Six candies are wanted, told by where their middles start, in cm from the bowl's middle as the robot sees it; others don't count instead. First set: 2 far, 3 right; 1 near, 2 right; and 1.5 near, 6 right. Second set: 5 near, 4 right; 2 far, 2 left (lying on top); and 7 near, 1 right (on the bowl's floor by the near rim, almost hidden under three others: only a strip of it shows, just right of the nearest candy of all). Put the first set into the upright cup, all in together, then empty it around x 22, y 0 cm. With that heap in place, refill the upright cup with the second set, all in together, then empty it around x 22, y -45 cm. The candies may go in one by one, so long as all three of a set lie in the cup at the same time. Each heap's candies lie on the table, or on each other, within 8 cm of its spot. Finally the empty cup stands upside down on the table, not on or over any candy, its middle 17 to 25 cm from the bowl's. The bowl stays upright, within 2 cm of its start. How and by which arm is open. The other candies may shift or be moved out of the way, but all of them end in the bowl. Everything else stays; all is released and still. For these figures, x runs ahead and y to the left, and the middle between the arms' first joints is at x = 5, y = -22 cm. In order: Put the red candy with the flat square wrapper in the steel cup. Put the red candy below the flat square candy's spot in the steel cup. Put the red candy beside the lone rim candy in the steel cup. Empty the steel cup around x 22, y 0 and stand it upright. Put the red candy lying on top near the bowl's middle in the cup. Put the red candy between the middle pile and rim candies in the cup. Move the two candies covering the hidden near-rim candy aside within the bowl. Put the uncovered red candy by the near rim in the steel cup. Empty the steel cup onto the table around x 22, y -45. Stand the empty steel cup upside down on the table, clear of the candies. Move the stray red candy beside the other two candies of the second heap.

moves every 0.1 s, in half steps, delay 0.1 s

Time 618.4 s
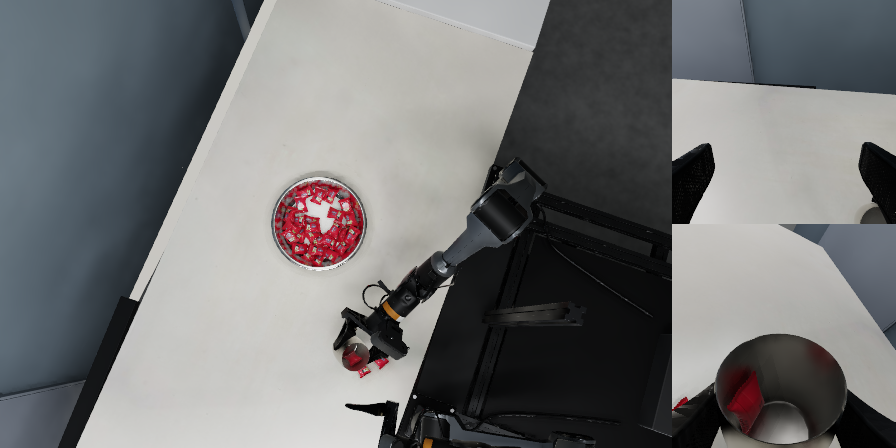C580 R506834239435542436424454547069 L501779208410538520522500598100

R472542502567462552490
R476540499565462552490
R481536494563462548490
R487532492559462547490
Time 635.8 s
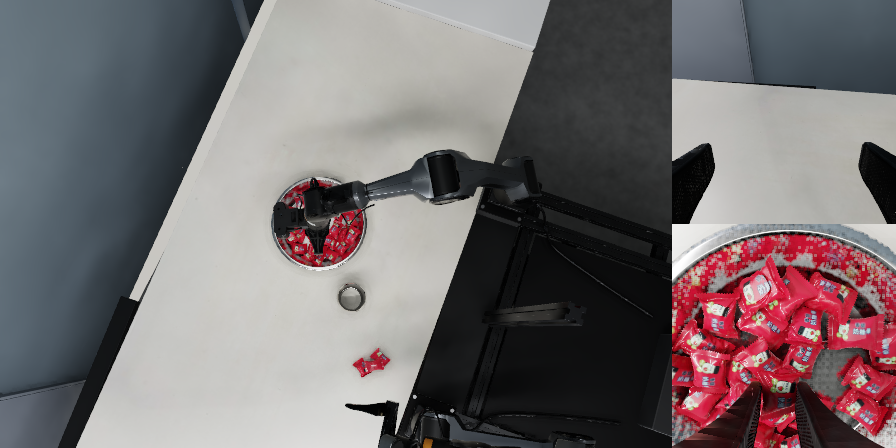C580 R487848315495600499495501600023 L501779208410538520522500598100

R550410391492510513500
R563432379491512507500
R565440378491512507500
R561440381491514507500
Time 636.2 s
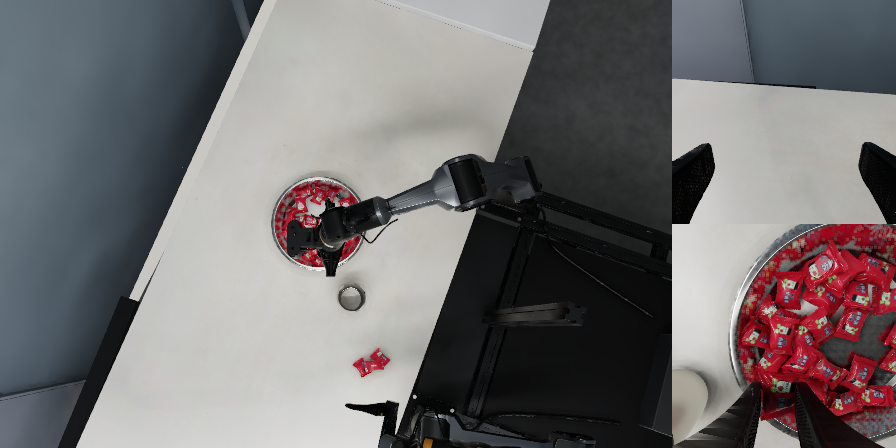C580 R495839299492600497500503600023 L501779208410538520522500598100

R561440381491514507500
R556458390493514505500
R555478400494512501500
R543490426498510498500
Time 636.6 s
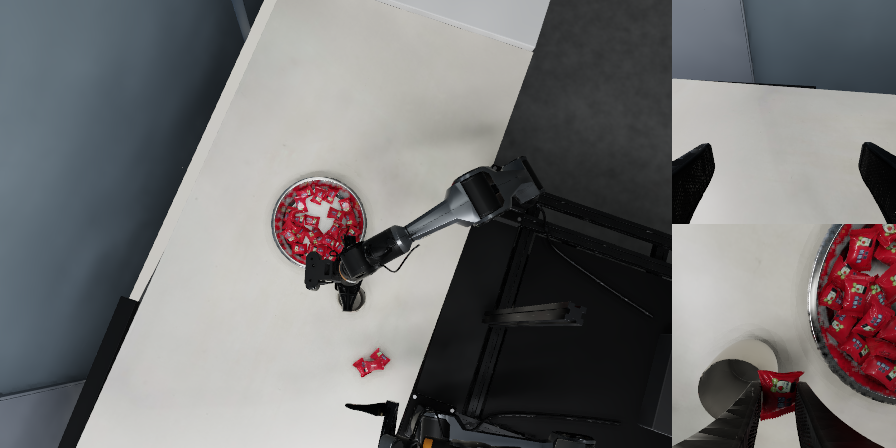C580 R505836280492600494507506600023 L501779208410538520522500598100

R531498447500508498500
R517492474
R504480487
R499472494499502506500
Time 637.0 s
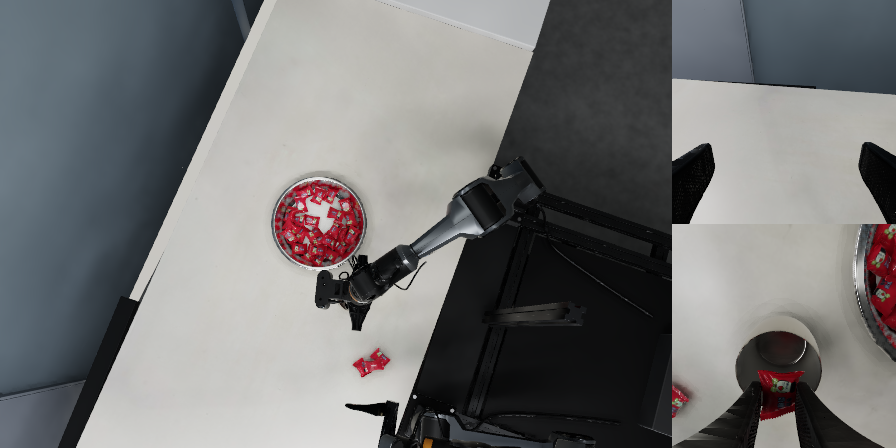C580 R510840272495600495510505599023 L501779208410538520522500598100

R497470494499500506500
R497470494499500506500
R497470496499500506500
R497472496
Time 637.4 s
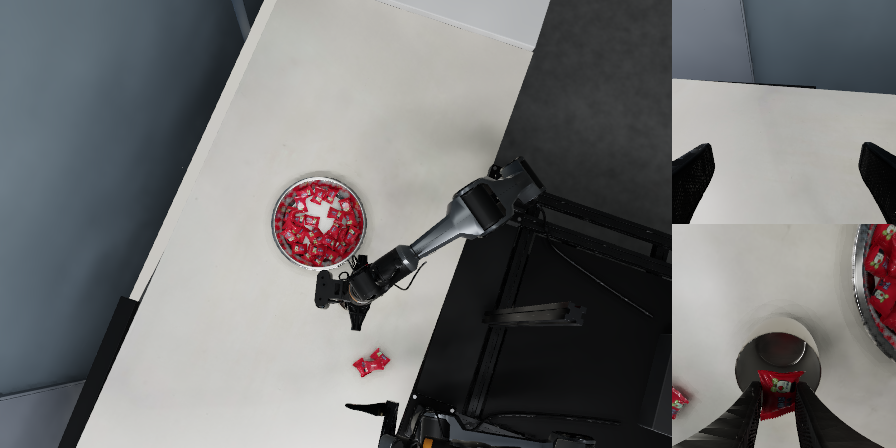C580 R510839273494600496511505599023 L501779208410538520522500598100

R499476496
R501482496
R502490498
hold
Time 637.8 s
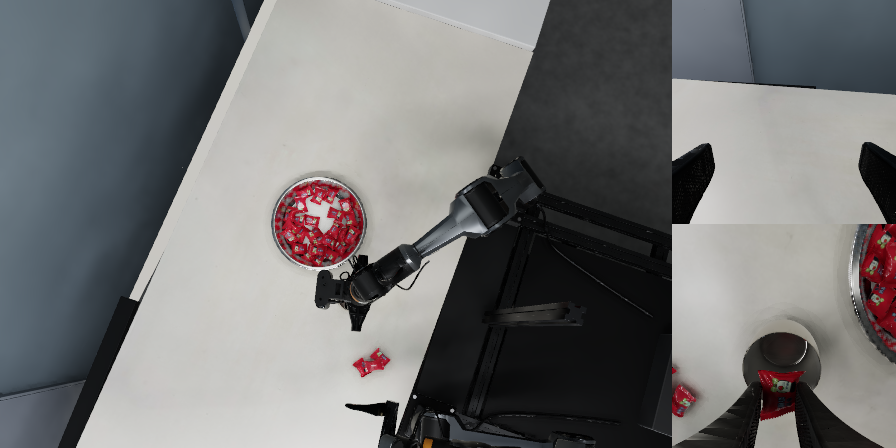C580 R509836272492600495511506599023 L501779208410538520522500598100

hold
hold
R496518499500500498490
R492534499501500496490
R492550499503500494490
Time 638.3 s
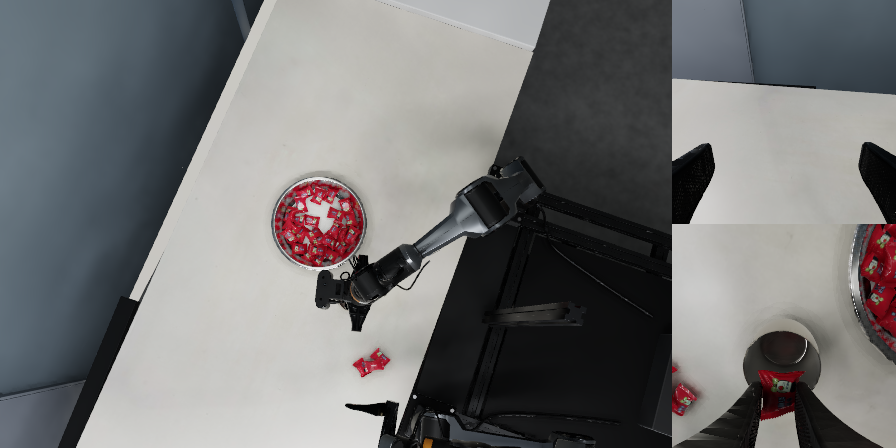C580 R509837272492600495511506599022 L501779208410538520522500598100

R494562501505500491490
R496560501505500491490
R496554499505500493490
R496536497501500496514
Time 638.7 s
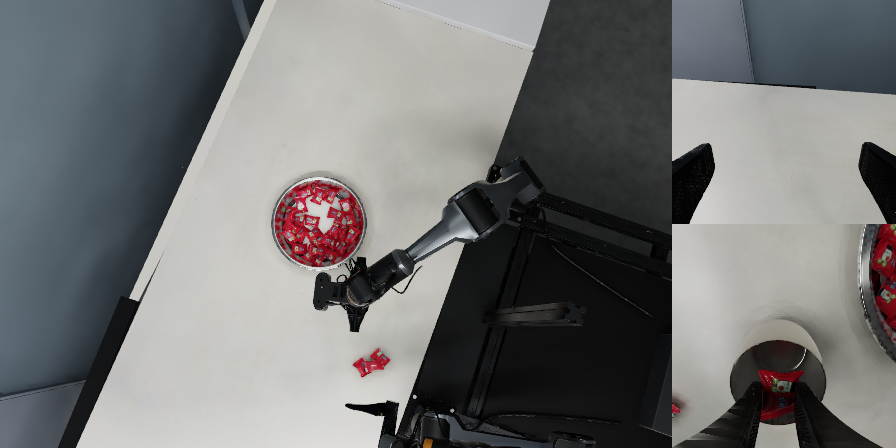C580 R510844272497600498511502599022 L501779208410538520522500598100

R496522497500500498507
R496514497
R496512497
R496512499
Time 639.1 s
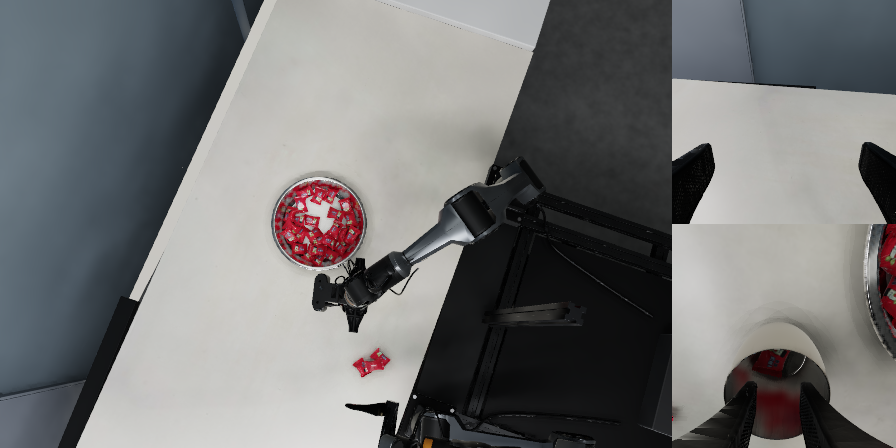C580 R509846272498600499511501599029 L501779208410538520522500598100

R496512499
R497510496
R498506498
hold
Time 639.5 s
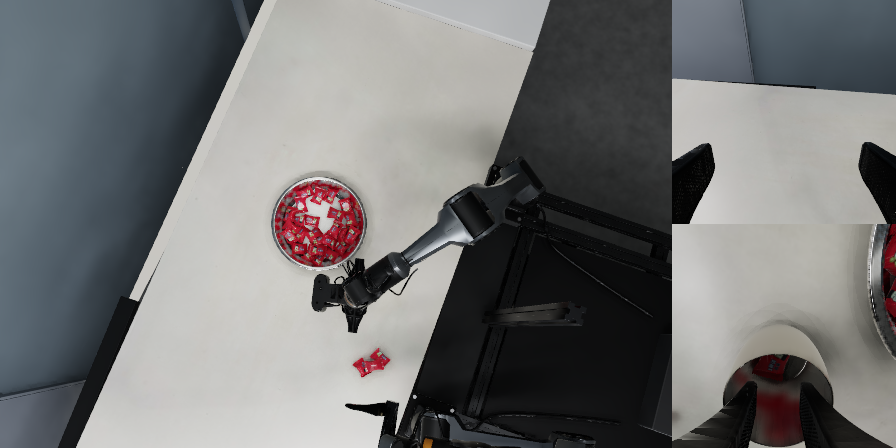C580 R509847272498600499511501599029 L501779208410538520522500598100

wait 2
R500476500497500504500
R500452500493500509500
R495428521491502511500
R490414544492506513500
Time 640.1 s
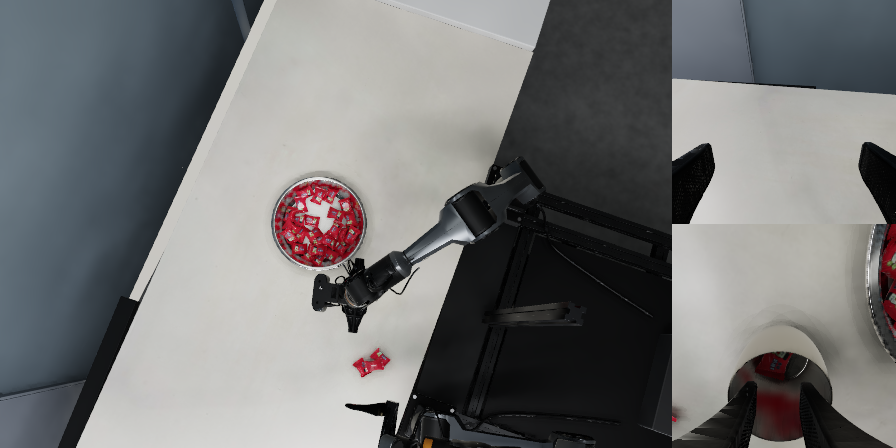C580 R509843272495600497510504599029 L501779208410538520522500598100

R483444589497512506500
R478478622502516500500
R476506642505518493508
R477514646507518491508
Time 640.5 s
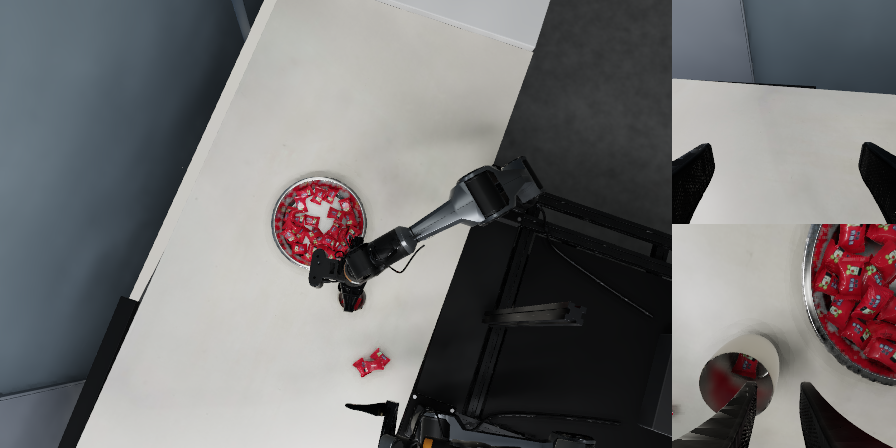C580 R505837289493600497518505598032 L501779208410538520522500598100

R476520642505518491500
R478524638505516489500
R482544623504514487495
R486566611504512485495
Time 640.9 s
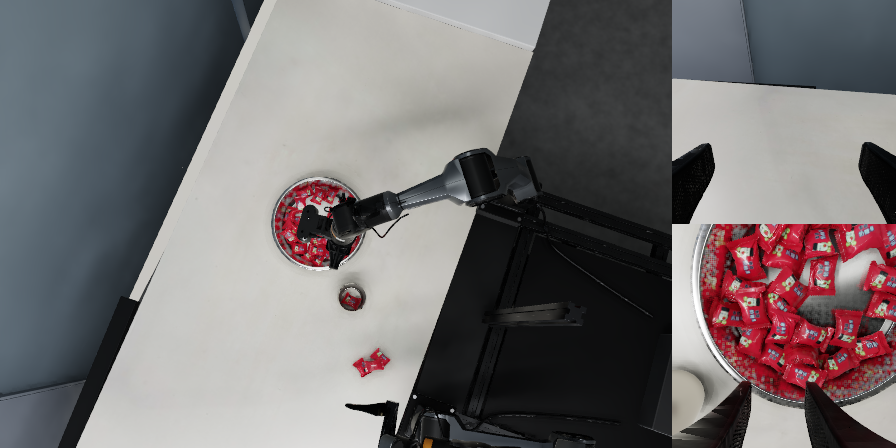C580 R500840311497600500528501596035 L501779208410538520522500598100

R495568581504510485500
R497558557502506488500
R500534530501504494500
R502514514
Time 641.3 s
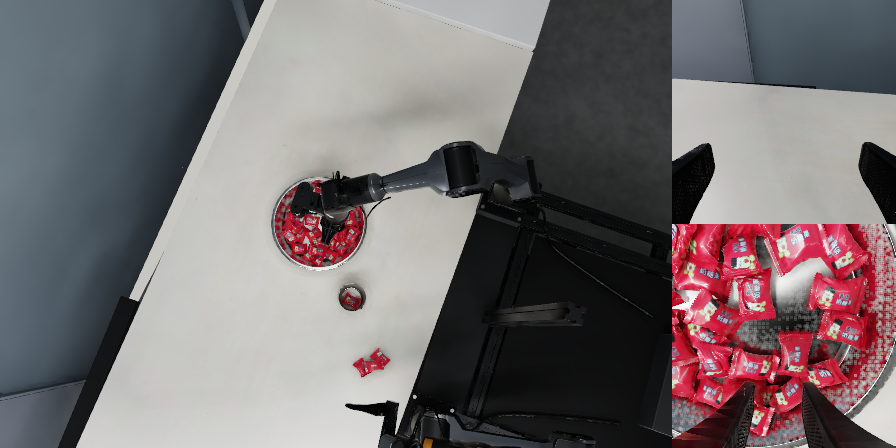C580 R499850322505600501532497595032 L501779208410538520522500598100

R501502506
R503500504
R503500506
R505500505
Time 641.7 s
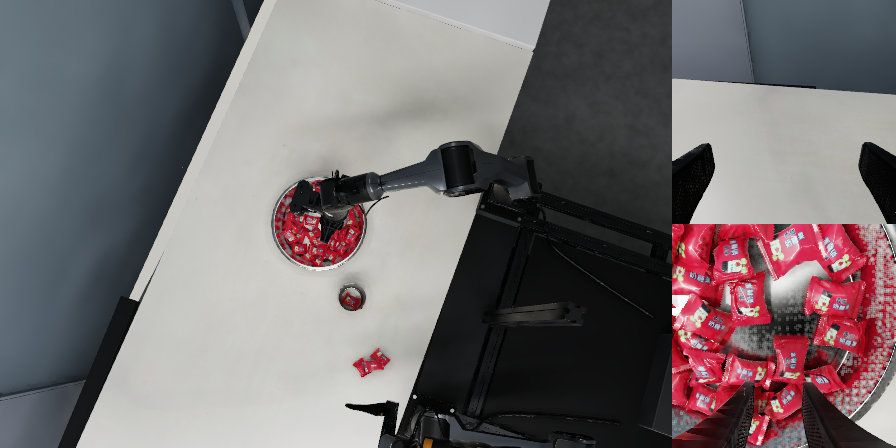C580 R499851322504600501532498595032 L501779208410538520522500598100

R504500503
R503500504
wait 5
R491510507500502500500
R482524516500504500500
R478532519500506500500
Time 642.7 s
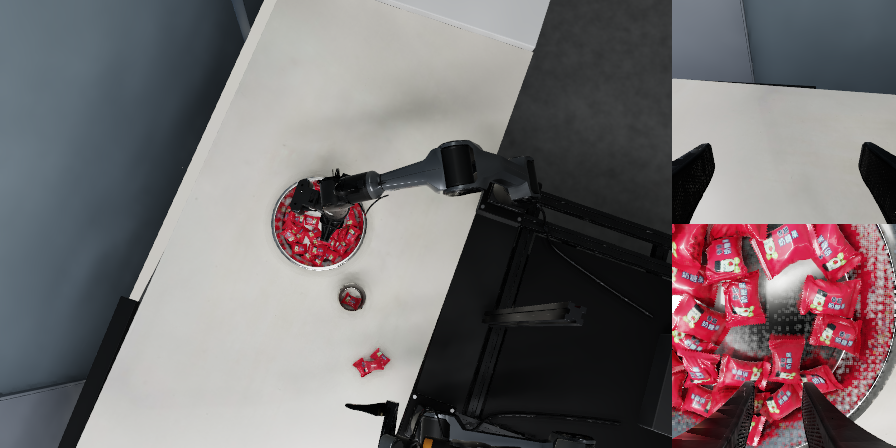C580 R499851323504600501533497594032 L501779208410538520522500598100

R476538517
R483538510
R488536504
R492536499
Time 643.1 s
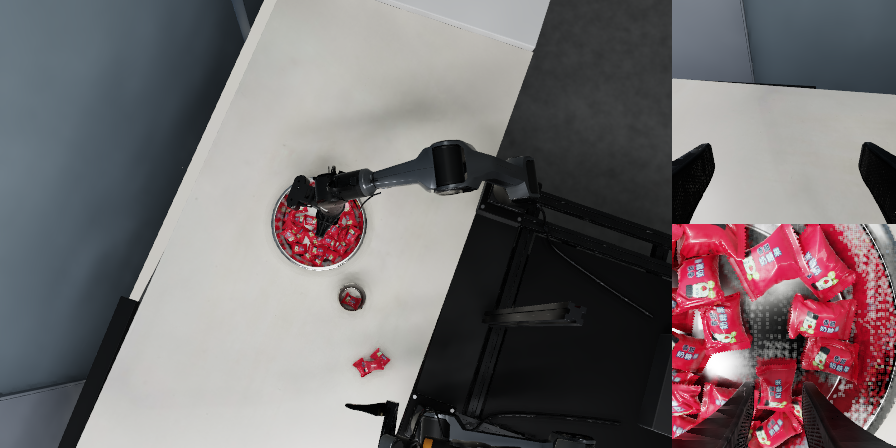C580 R496857326505600501535497594032 L501779208410538520522500598100

R496536499
R500528498
R500520498
R500512498
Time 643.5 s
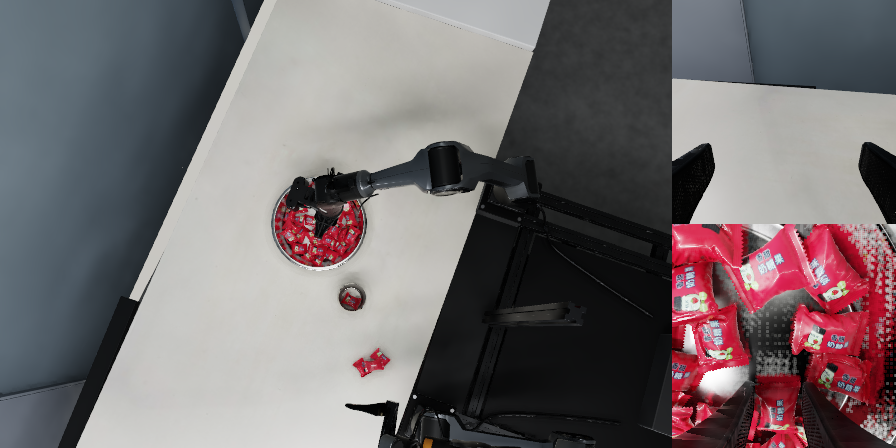C580 R496860326504600501535497594032 L501779208410538520522500598100

R500510498
R500508498
R500508498
R500506498
R500504498
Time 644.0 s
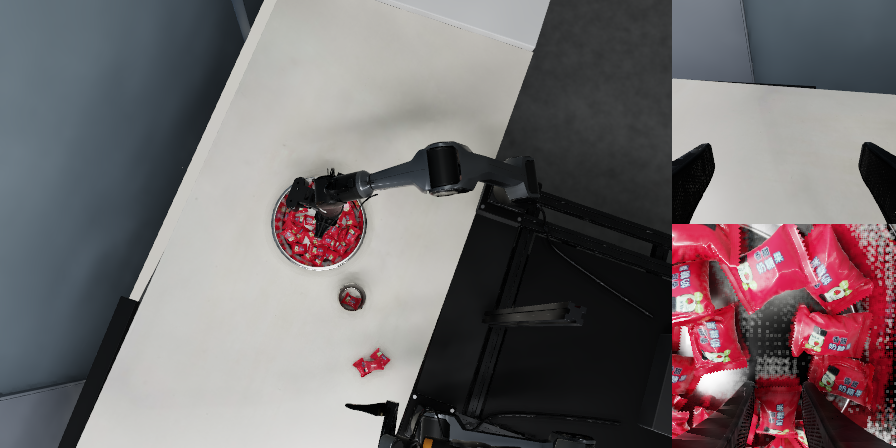C580 R496862326505600501535497594032 L501779208410538520522500598100

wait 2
R504502497
R508504497
R508504497500500500468
R510504497500500498468
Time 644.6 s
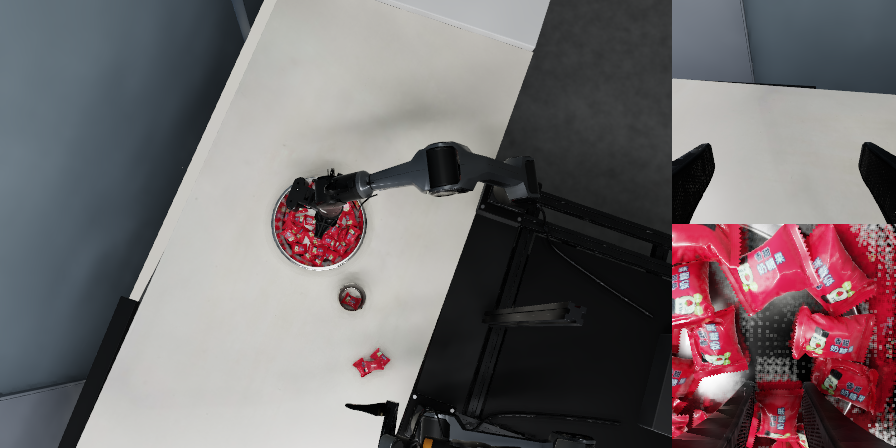C580 R496862326504600501535498594030 L501779208410538520522500598100

R510502497500500498471
R508502497500500498471
R508502497500500498471
R508478497500500500490
R508454497500500502490
R506412497499500508490
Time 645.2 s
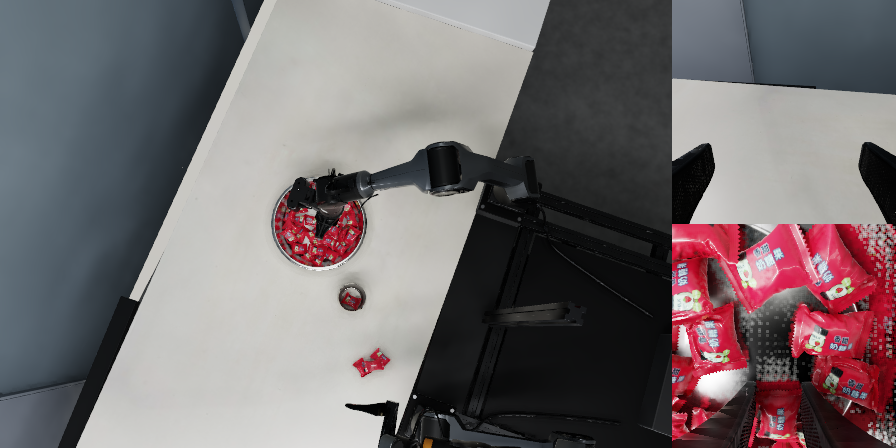C580 R496861326503600501535498594030 L501779208410538520522500598100

R502376498500500512490
R508368471500490514490
R515374444500478514490
R522406404500462512490
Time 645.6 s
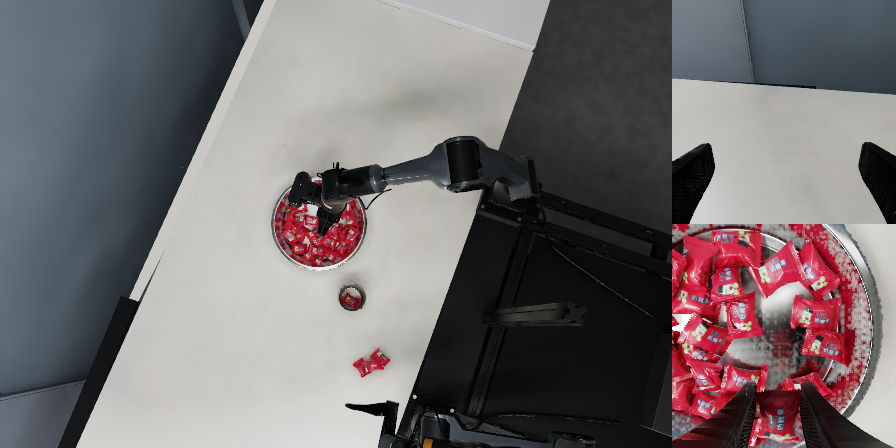C580 R497843323496600500532501595030 L501779208410538520522500598100

R526434380499448510490
R529454367499442510490
R531460365499440510490
R533462365500442512490
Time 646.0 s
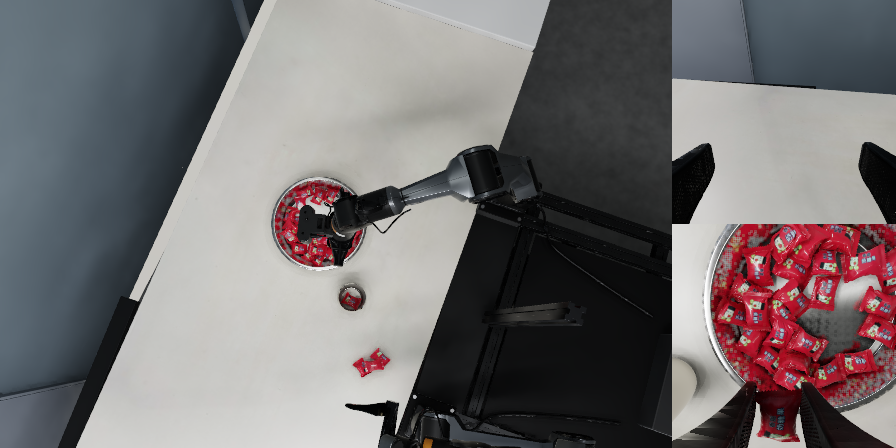C580 R501835302492600497502503600030 L501779208410538520522500598100

R531460365500442512490
R527478371501444510490
R526494380503446506490
R520516411504458501490
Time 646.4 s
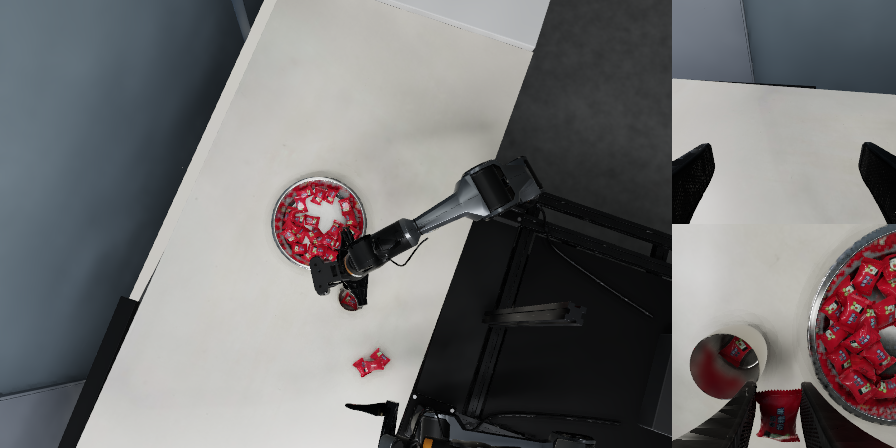C580 R506832279488599493470503595030 L501779208410538520522500598100

R516530439508470497490
R508520471506484497490
R501506492504492499490
R496496501
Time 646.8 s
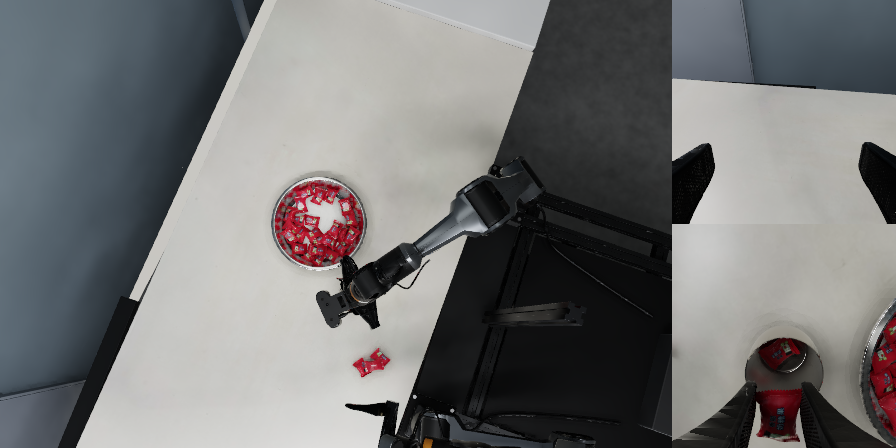C580 R509837271491599494458502591030 L501779208410538520522500598100

R496492501
R496492503
R496492503
R496494503
